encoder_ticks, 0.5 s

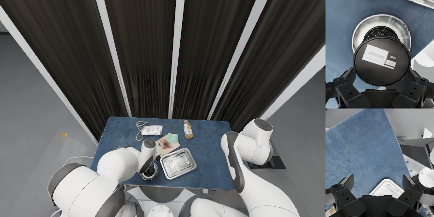R joints -14 -42 -9 -153 -6 112 51, 303 -388 329, 1 0 -100, -91 42 -1, 85. L joints -1 -10 -26 -167 -1 148 -21, 271 135 87, -12 14 -98, -77 -64 0, 85. Camera -42 9 1133, 64 2 -77, 5 -100 1
1884,1571,1950,312,1979,3319,2629,85,2032,1934,1757,143,2038,3737,1810,85

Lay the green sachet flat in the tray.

1884,1571,1950,312,1979,3319,2629,85,2013,1915,1806,231,1923,3639,1856,73
